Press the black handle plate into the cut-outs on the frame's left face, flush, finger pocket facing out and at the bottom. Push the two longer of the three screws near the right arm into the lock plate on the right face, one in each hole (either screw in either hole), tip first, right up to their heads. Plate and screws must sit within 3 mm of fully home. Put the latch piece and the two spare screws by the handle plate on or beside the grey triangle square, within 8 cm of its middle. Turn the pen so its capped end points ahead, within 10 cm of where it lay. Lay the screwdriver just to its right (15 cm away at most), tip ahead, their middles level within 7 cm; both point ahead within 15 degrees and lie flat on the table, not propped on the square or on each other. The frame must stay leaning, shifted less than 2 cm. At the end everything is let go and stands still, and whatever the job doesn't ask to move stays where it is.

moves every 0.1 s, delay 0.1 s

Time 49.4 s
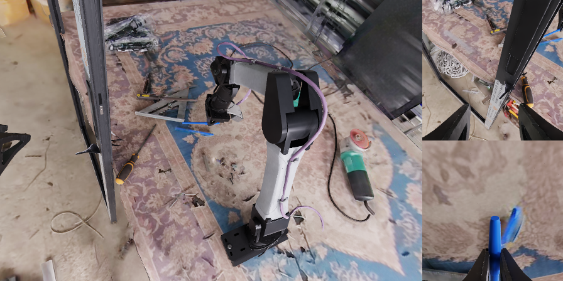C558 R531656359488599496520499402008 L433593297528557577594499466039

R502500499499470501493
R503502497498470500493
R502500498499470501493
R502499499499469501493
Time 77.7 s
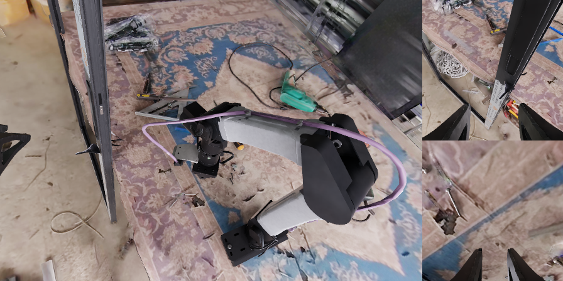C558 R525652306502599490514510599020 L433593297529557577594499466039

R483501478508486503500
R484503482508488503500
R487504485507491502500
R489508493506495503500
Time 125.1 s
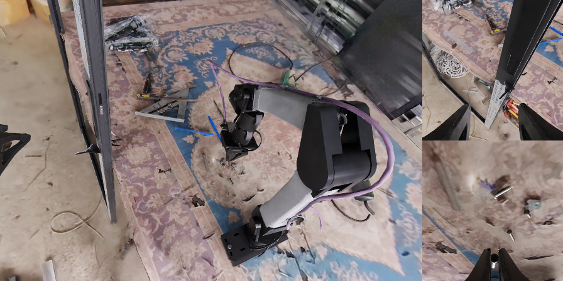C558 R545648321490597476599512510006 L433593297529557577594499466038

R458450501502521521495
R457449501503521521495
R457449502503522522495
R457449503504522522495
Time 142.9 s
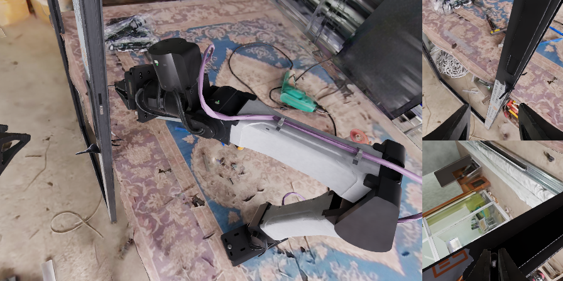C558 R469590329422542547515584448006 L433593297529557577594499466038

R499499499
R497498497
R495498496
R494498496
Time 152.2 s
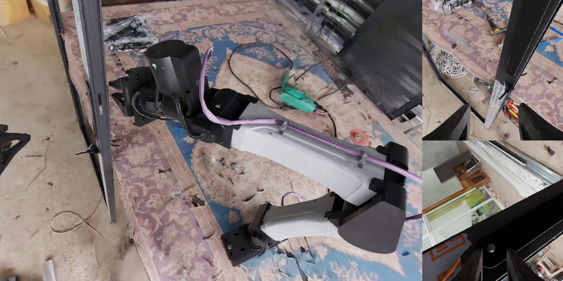C558 R469588326420541544514584448019 L433593297529557577594499466038

R540519521501498493492
R537526511501491488500
R537534503500487484500
R538541496499483480500
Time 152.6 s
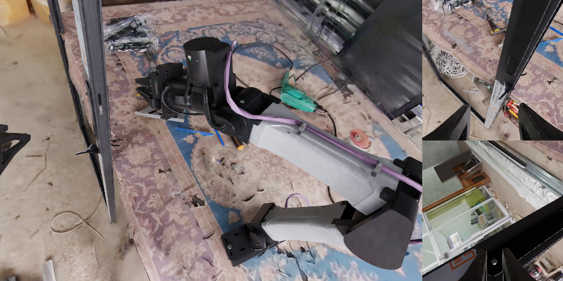C558 R480590332419541542517585450012 L433593297529557577594499466038

R539546490498481478500
R540548488497479477500
R541548486497478476500
R541547485497478476500
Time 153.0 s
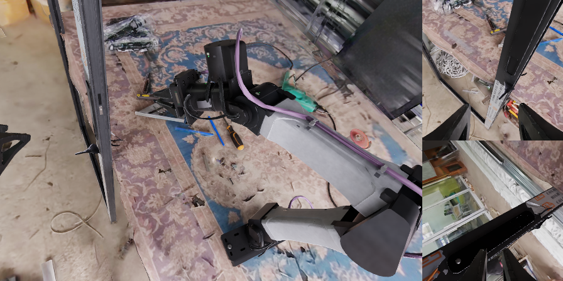C558 R490598330420554528539581456012 L433593297529557577594499466038

R540545486497477476500
R540544486497477477500
R542543486497477477500
R544542484496477477500
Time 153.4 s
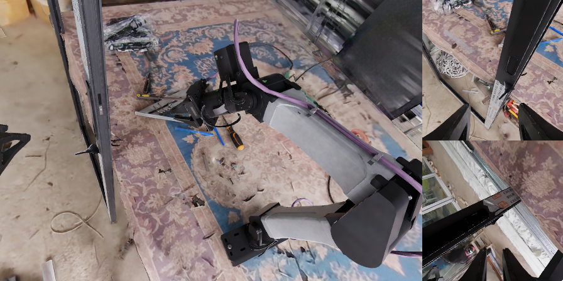C558 R500609327428568512562572467012 L433593297529557577594499466038

R545540483496477477500
R546540483496477477500
R547540482496477477500
R549539483496478476500
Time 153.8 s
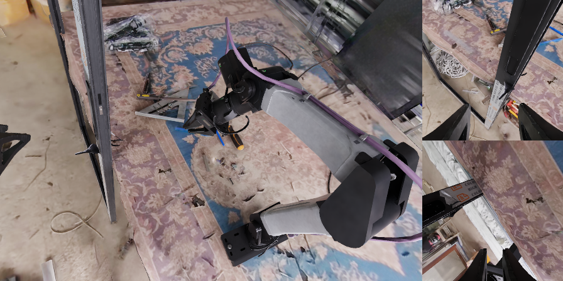C558 R509618324439579498578560483012 L433593297529557577594499466038

R550538484496478475500
R551537484496478475500
R552537484495477475500
R553537482494477474500
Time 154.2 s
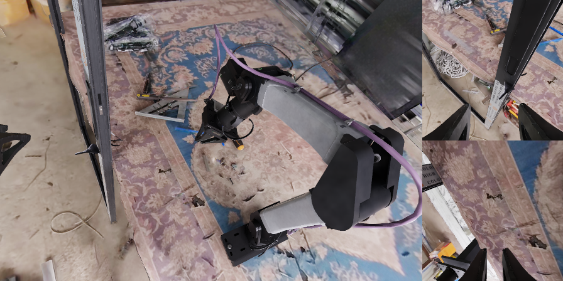C558 R519627322455588489589546502012 L433593297529557577594499466038

R555538480493478473500
R556539477492478473500
R558538477492478473500
R558537478492478473500
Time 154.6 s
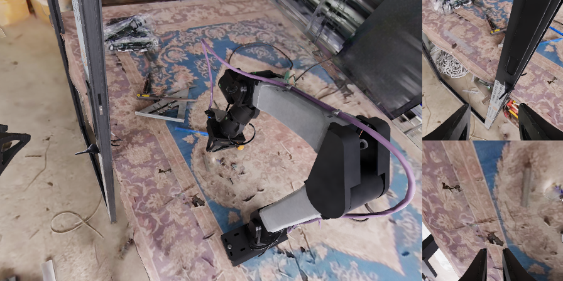C558 R529637319475595483593529522012 L433593297529557577594499466038

R558535478492478473500
R554534481493479474500
R550532484493481477500
R541524487493486481500
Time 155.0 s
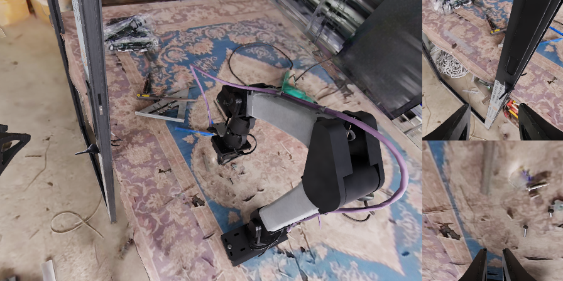C558 R540647315496598479591512541012 L433593297529557577594499466038

R532522489493491485500
R526521490494494488500
R524521488493496489500
R522519487493497490500
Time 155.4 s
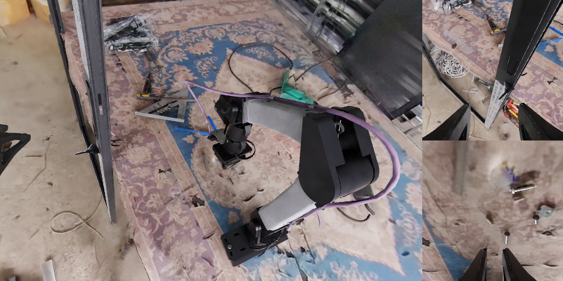C558 R545654315506598480587505549012 L433593297529557577594499466038

R521515488493498490500
R520513488492499491500
R519512487492500491500
R519513485491500491500
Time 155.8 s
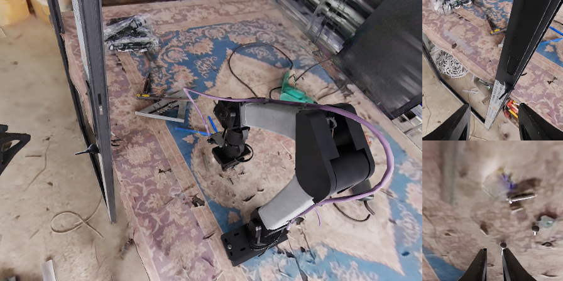C558 R545658316507598481586503551012 L433593297529557577594499466038

R519512484491500491500
R519511484491500491500
R519508485492500491500
R520505484492500491500
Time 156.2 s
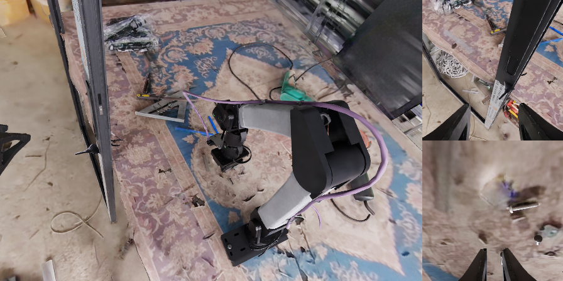C558 R545661316507598481586503551012 L433593297529557577594499466038

R520503484491500491500
R520503483491500491500
R519502483491500491500
R519502483491500491500
R520502483490500491500
R520502483490500491500
R520502483490500491500
R519502483490500491500
R519502483491500491500
R519502483491500491500
R520502483491500491500
R520502483491500491500
R520502483491500491500
R519502483490500491500
R519502483490500491500
R520502483490500491500
R520502483491500492500
R519502483491500492500
R519502483491500491500
R519502483491500491500
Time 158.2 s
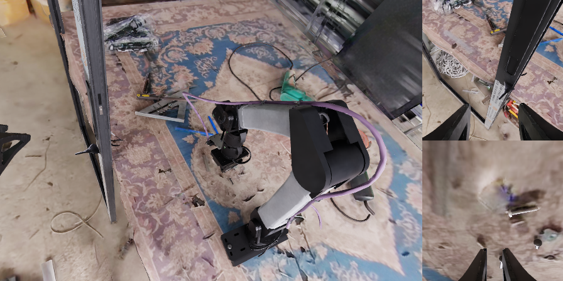C558 R546661316508598482586503551012 L433593297529557577594499466038

R519501483491501491500
R519501483491501491500
R520501483490501491500
R520501483491501491500
R519501483491501491500
R519501483490500491500
R519501483491501491500
R520501483491501491500
R519501483490501491500
R519501483490501491500
R519501483490501491500
R519501483491501491500
R519501483491501491500
R519501483491501491500
R519501483490501491500
R519501483491501491500
R518501483491501492500
R516500484491501493500
R516500483491501493500
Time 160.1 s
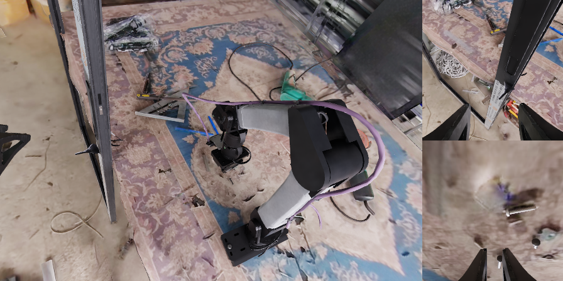C558 R546662316509598482586501551012 L433593297529557577594499466038

R516500483491501493500
R516500483491501493500
R516500483491501493500
R516500483491501493500
R513500485492500494500
R510499487494500496500
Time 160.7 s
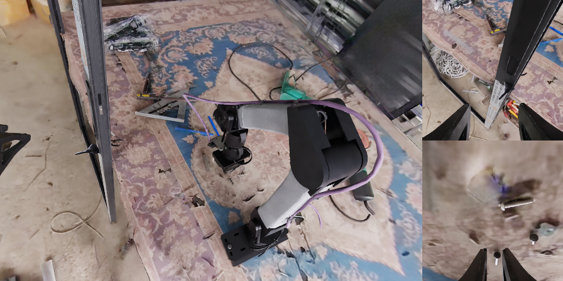C558 R548662315512597479586501550012 L433593297529557577594499466038

R506499491496500498500
R504499494497500499500
R502498496
R502498496
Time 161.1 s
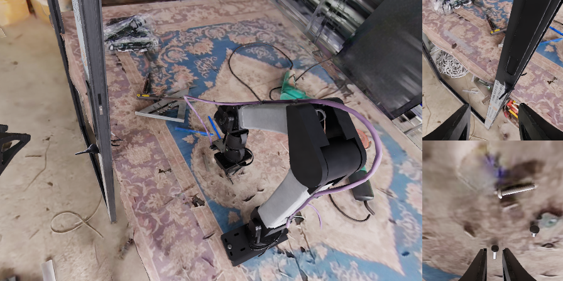C558 R550662313514596476587500550012 L433593297529557577594499466038

R502498496
R501499497
R503501496
R504504495
R504504495
R502506497
R500508501
R500507501
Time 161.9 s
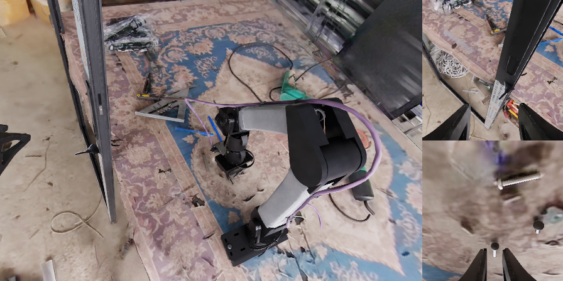C558 R551663311514595474587501550012 L433593297529557577594499466038

R500505502
R500502502
R500501502
hold
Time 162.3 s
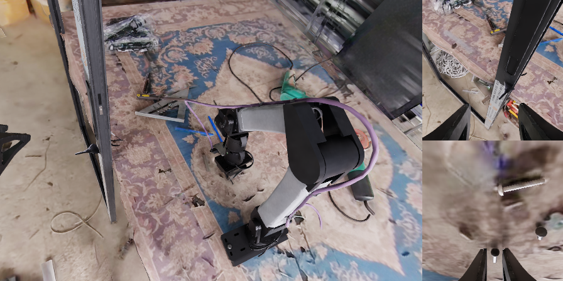C558 R551664311514595474587501550012 L433593297529557577594499466038

hold
R500504502
R500506502500500500500
R500505501
R500503501
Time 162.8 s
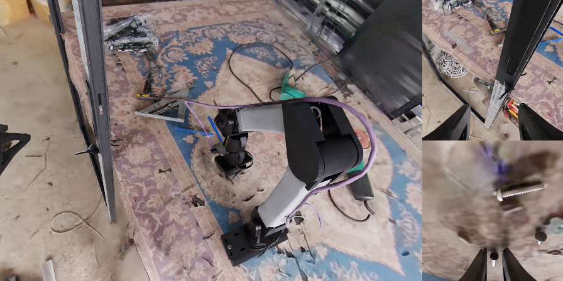C558 R551665311514595474587501550012 L433593297529557577594499466038

R499502501
R499502501
R500502501
R500502501
R499502501
R499502501
R500492501
R500482501
R499483501
R499485502
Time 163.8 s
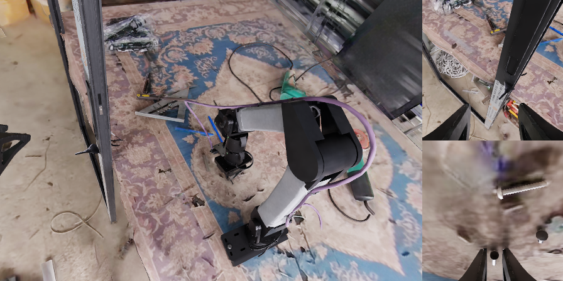C558 R551664311515595473587501550012 L433593297529557577594499466038

R499492502
R499498501
R499501502
R499504502
R499505502
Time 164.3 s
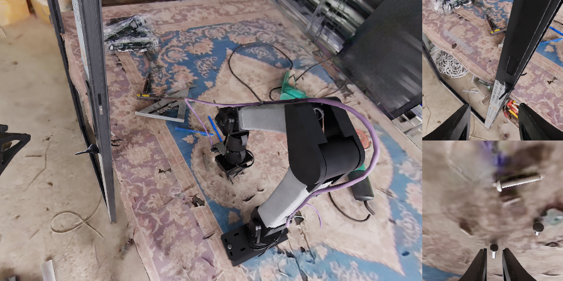C558 R551663311515595473587501550012 L433593297529557577594499466038

R500505501
R500503500
hold
hold
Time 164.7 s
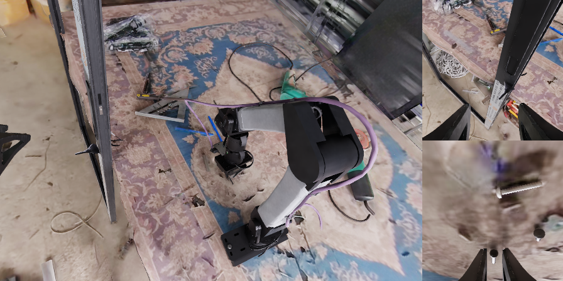C558 R551664311514595473587501550012 L433593297529557577594499466038

hold
R499503501
R499505501
R499505501
R500503500
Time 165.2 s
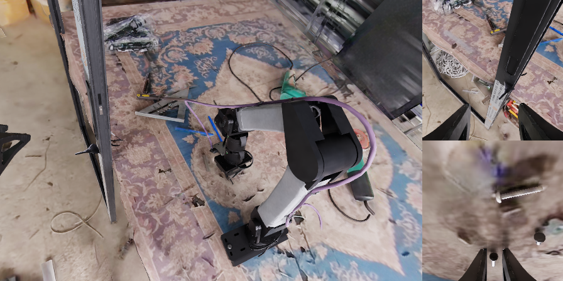C558 R551665312514595474587501550012 L433593297529557577594499466038

hold
hold
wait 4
R499501500500500500489
R500501500500500500489
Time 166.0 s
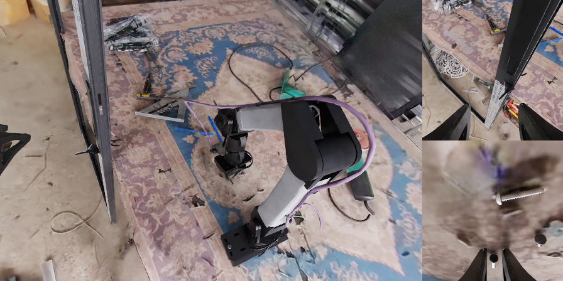C558 R551665312515595474587500550009 L433593297529557577594499466038

R499501500500500500495
R499501500500500500495
R499501500500501500495
R499501500
R499501500
R499501500
R499501500
R499501500
hold
R499501500
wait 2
R499491500
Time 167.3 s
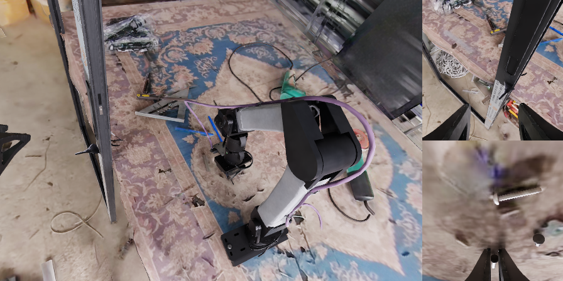C558 R551665312515595474587500550006 L433593297529557577594499466038

R499481500
R494470501500503503495
R489459503501506506495
R479461504502511512495
R472467502501515516495
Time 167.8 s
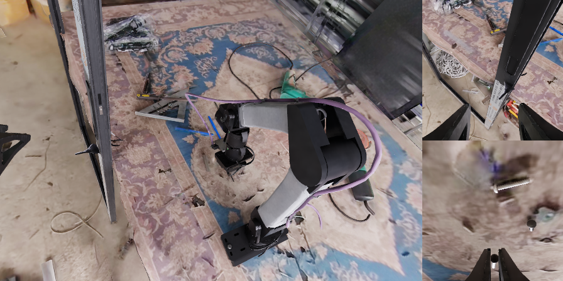C558 R549659313512596475588501547006 L433593297529557577594499466038

R468475499500518519495
R465477501500520520495
R462476504501521522495
R461475507503522522495
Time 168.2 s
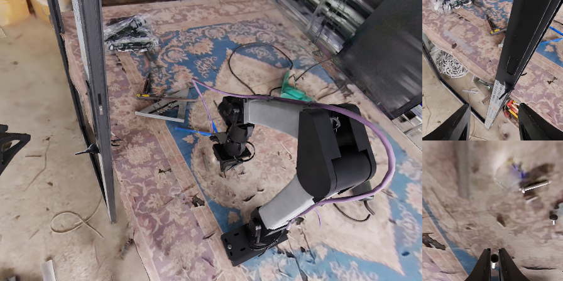C558 R542654313494596474593515532006 L433593297529557577594499466038

R459474511504522523495
R459474512505522524495
R459476511505522524495
R459477510504522524495
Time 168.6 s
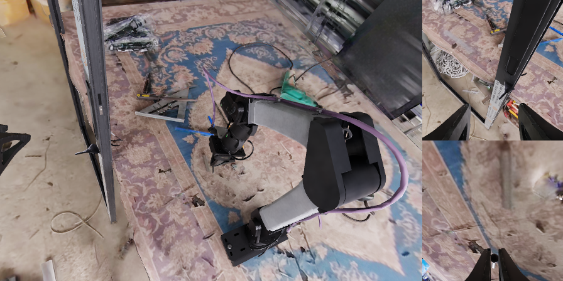C558 R532650315472594480594531513006 L433593297529557577594499466038

R458476511504522524495
R457475513505521524495
R456474513506521525495
R457473515506521525495
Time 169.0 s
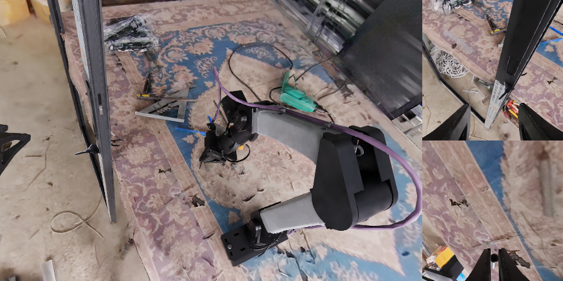C558 R523647317452587490588547493006 L433593297529557577594499466038

R457471516506521525495
R457469519507521526495
R457468520508522526495
R457466521508522526495
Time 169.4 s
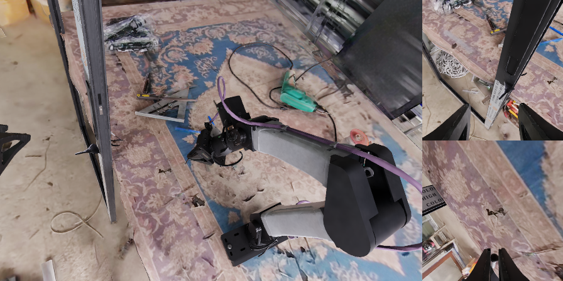C558 R513644317437578504575562476006 L433593297529557577594499466038

R457463522509522526495
R458461525510523526495
R460460526511524526495
R461458528511524527495
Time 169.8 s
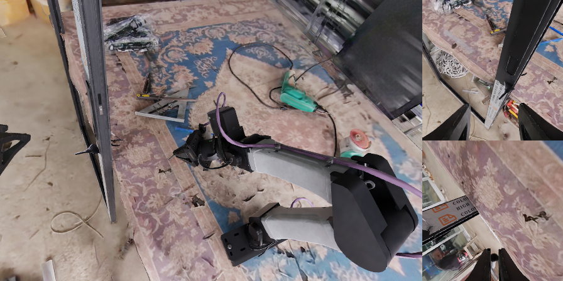C558 R502642318427566518557573464006 L433593297529557577594499466038

R462455529511525527495
R463455529511525528495
R464457524510524525495
R466457520509522523495
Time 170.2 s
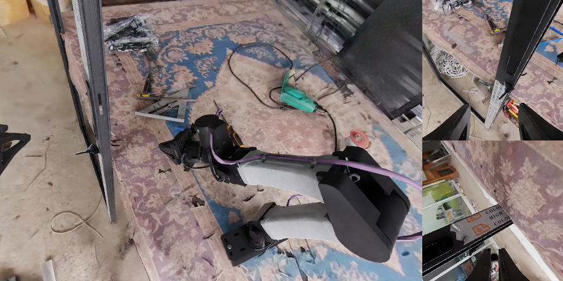C558 R491638321422552535536583457006 L433593297529557577594499466038

R475459518509517519495
R479460515508512515495
R481462512507509512495
R479463509506506510495
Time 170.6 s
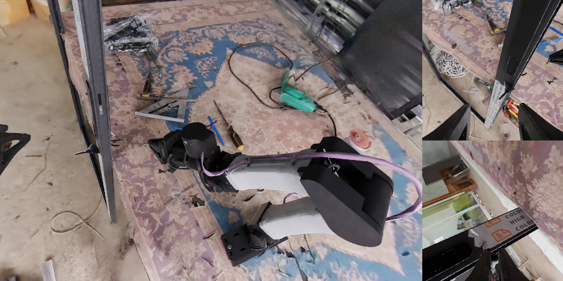C558 R484636322423545546523586455006 L433593297529557577594499466038

R479466505506504509495
R483470505505504508495
R486475504504503506495
R487476504504502505495
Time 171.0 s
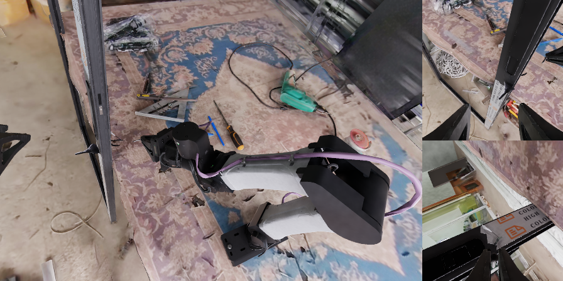C558 R480632322423542548519587455006 L433593297529557577594499466038

R487477504504502505495
R486478502504502505495
R488479502503502504495
R491479504504501505495
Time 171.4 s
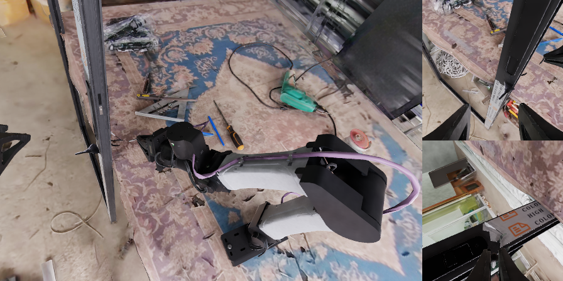C558 R477631321424542549519587454006 L433593297529557577594499466038

R493479506504502505495
R494479506504501505495
R494479506504501505495
R494479505505501505495
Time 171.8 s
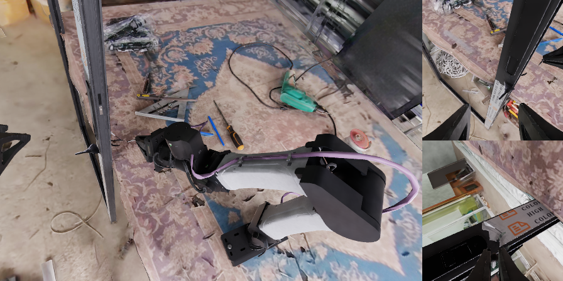C558 R477631321424543549519586453006 L433593297529557577594499466038

R493478505505501506495
R494478506505501506495
R494478505505501506495
R493478505505501506495
R493478505505501506495
R493478505505501506495
R493478505505501506495
R493478505505501506495
R494479505505500505495
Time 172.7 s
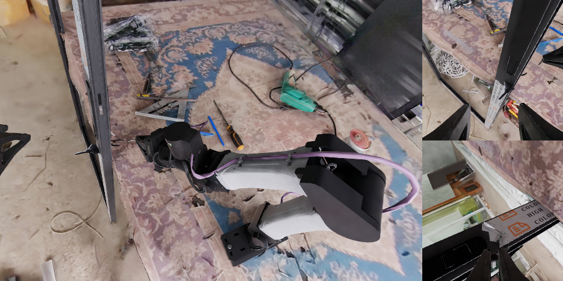C558 R477631321424543549519587454006 L433593297529557577594499466038

R495482504504500505495
R497486502503500504495
R498490501503500503495
R499490501502500502495
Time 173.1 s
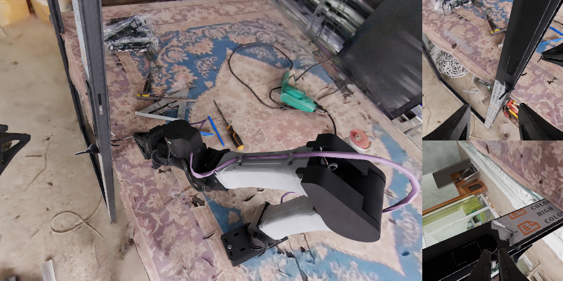C558 R476628322423540550516588455006 L433593297529557577594499466038

R499491501502500502495
R499491501
R499491501
R499492501
R499492501
R499492501
R499492501
R498494505
R497497508
R494503516
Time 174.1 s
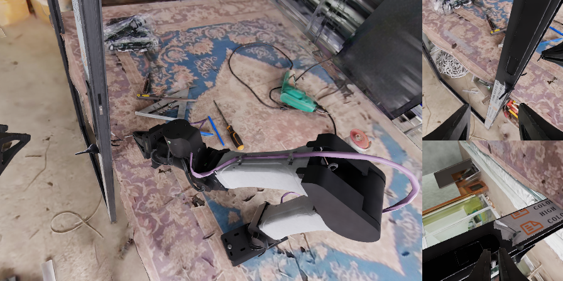C558 R475627323423539551515588456006 L433593297529557577594499466038

R492509520
R493511518
R490506509500497500495
R486501503500496500495
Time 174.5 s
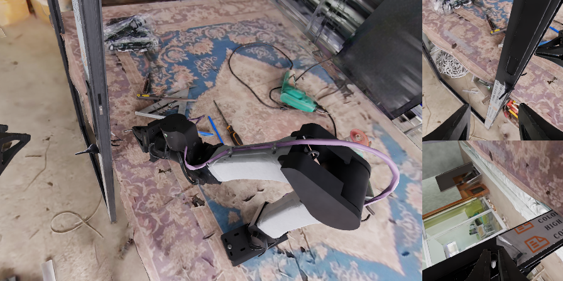C558 R474630328424539552515588455006 L433593297529557577594499466038

R487499501500496500495
R489502498499496499495
R492507495498497498495
R491509494497497497495
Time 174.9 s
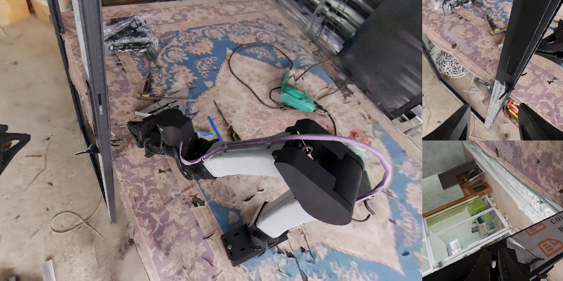C558 R470628330423537552513589456006 L433593297529557577594499466038

R491510493496497496495
R492510494496498496495
R493510494495499496495
R496512495496499496495
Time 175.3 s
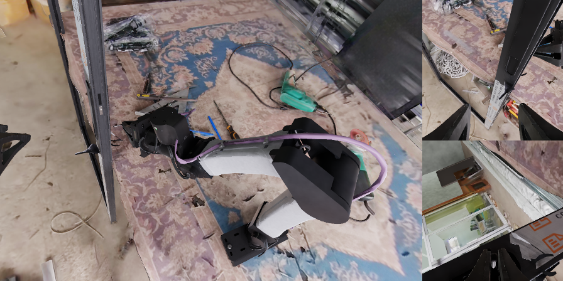C558 R467627329422538550514588456006 L433593297529557577594499466038

R499513497496500496495
R502513498497500496495
R502513499497500496495
R501511499497500497495
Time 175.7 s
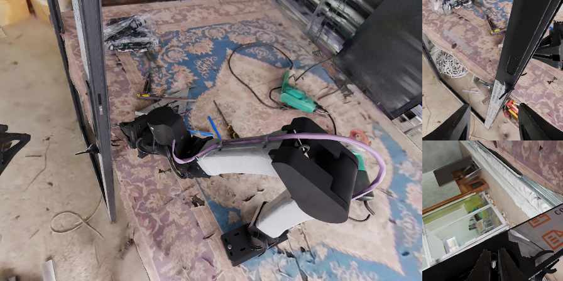C558 R466627328422539549515588455006 L433593297529557577594499466038

R501511499498500497495
R501510499498500497495
R501510499498500497495
R501510499498500497495
R501510499498500497495
R501510499498500497495
R501509499498500498495
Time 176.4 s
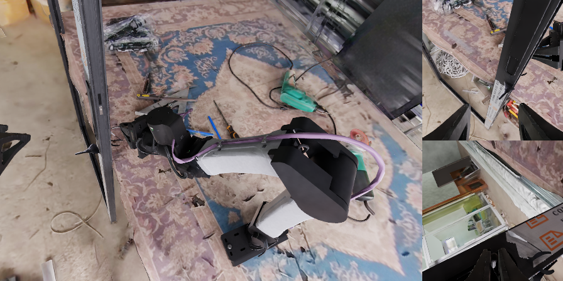C558 R466628328423540549516587454006 L433593297529557577594499466038

R501506499
R501503499
hold
hold
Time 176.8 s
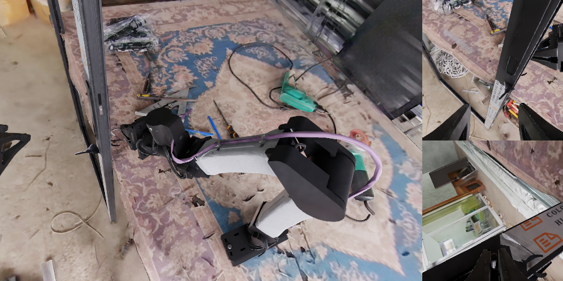C558 R466630328423542548517587453006 L433593297529557577594499466038

hold
R499501498498500500495
R498502496497500501495
R498501497497500501495
R498500498
hold
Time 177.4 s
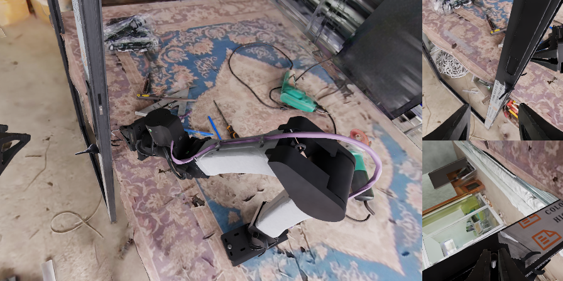C558 R466630327423542548517586451006 L433593297529557577594499466038

hold
R498499499
R496499499
R496499499
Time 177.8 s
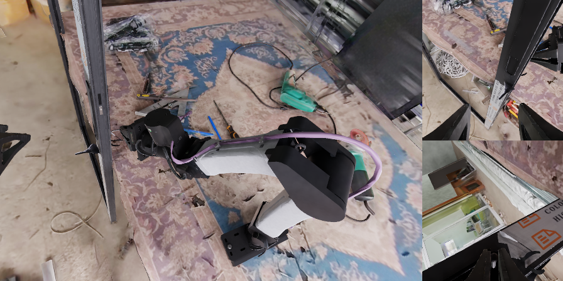C558 R466630327423543548516585450006 L433593297529557577594499466038

R498500499
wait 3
R498500499
R496500499500499501495
R497500499
